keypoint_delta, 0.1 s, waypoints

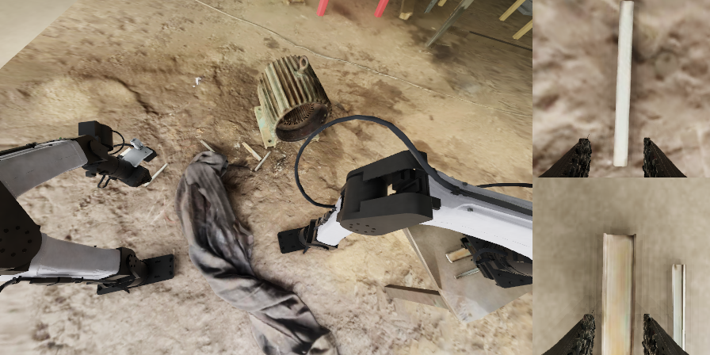R 524 403 28, 47 87 13, 25 1 -97, 32. L -369 616 280, 13 97 22, 88 -1 -48, 34. Camera 651, 9 90 44, 99 -10 0

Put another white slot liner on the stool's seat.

R500501500499499505501499496 L500514496504499498496499502
